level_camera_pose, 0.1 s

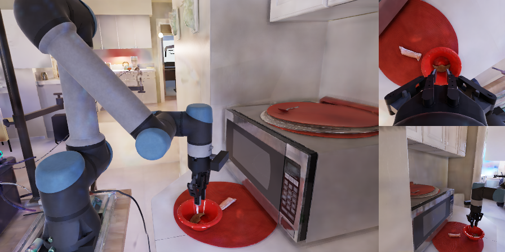R 25 447 656, 0 100 0, -45 0 -90, 27. Camera 552, -1 30 95, 100 2 0
R506612414500600500455500410027

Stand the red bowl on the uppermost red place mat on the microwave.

R506612413499600501456501410027
